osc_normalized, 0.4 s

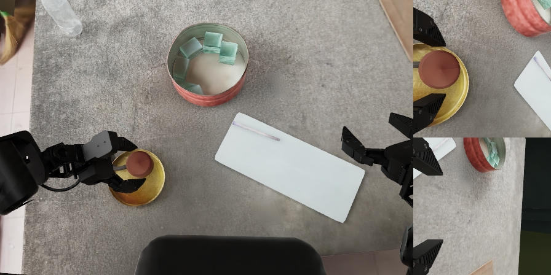R 372 -336 157, 77 23 -60, 28 -96 -1, 108. L 292 208 28, 16 -48 -87, -95 -31 0, 85. Camera 143 1 854, 26 3 -96, 1 -100 -3

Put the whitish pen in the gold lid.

[0.000, 0.000, 0.000, 0.000, 0.000, 0.000, -1.00, 0.014, -0.034, 0.141, -0.005, -0.006, -0.023, -0.58]
